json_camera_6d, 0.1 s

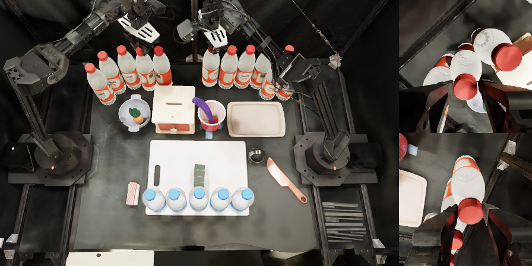R 45 -292 973, -2 36 93, -34 -88 33, 30. L -201 -283 966, -2 38 92, 78 58 -22, 30. Camera 1020, 1 -37 -93
{"right": {"position": [0.045, -0.292, 0.973], "rotation": [-0.941, 0.308, -0.138, -0.337, -0.881, 0.331], "gripper": 0.030}, "left": {"position": [-0.201, -0.283, 0.966], "rotation": [0.619, -0.719, 0.314, 0.785, 0.579, -0.220], "gripper": 0.030}}

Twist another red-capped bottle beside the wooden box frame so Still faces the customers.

{"right": {"position": [0.042, -0.297, 0.966], "rotation": [-0.996, -0.085, -0.020, 0.073, -0.936, 0.344], "gripper": 0.019}, "left": {"position": [-0.202, -0.291, 0.962], "rotation": [0.156, -0.918, 0.364, 0.988, 0.149, -0.048], "gripper": 0.020}}
